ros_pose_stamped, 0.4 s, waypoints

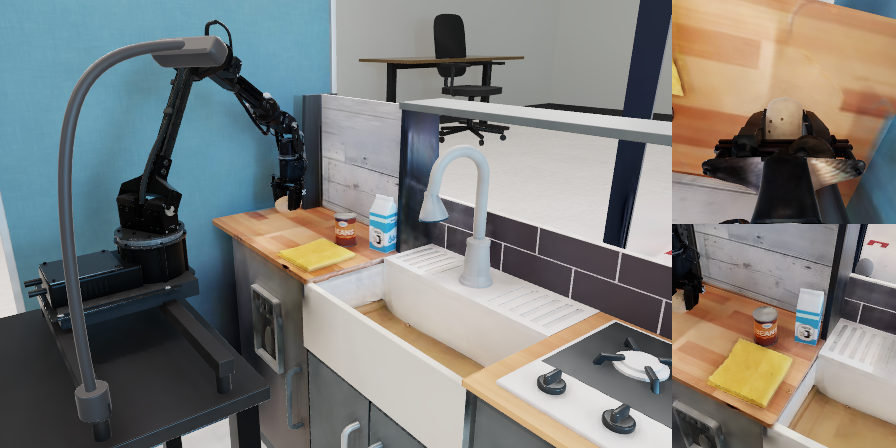R 339 177 56, -3 -1 -100, -18 98 0, 34. Camera -217 -786 373, 55 77 -32, 81 -58 -1
pose: {position: {x: 0.3388, y: 0.1771, z: 0.0556}, orientation: {x: 0.093, y: -0.996, z: 0.002, w: 0.013}}
gripper: {position: 0.0339}

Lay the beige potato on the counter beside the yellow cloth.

pose: {position: {x: 0.2959, y: 0.0991, z: 0.0504}, orientation: {x: 0.077, y: -0.997, z: 0.002, w: 0.009}}
gripper: {position: 0.0227}
